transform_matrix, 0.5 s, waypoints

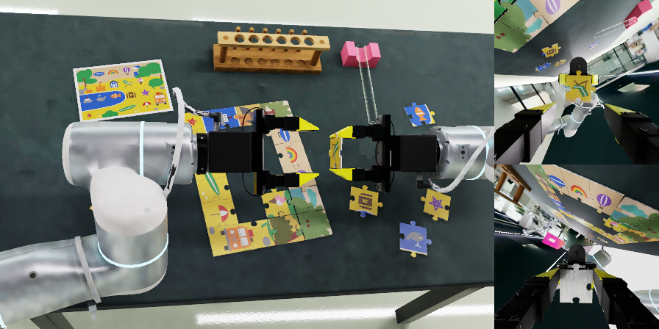R 567 -94 132, 0 100 -2, -86 -1 -50, 50. L 546 -27 170, 2 -100 0, 87 2 50, 67. Camera 145 206 850, 48 -16 -86, -7 -99 15
right matrix: 0.502 -0.865 0.001 0.567 -0.016 -0.008 1.000 -0.094 -0.865 -0.502 -0.018 0.132; gripper: 0.050
left matrix: 0.501 0.865 0.015 0.546 0.005 0.015 -1.000 -0.027 -0.866 0.501 0.004 0.170; gripper: 0.067

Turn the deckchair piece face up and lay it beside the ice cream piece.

right matrix: 0.493 -0.870 -0.010 0.566 0.005 -0.009 1.000 -0.067 -0.870 -0.493 -0.001 0.132; gripper: 0.044
left matrix: 0.501 0.865 0.014 0.546 0.003 0.014 -1.000 -0.030 -0.866 0.501 0.004 0.170; gripper: 0.068
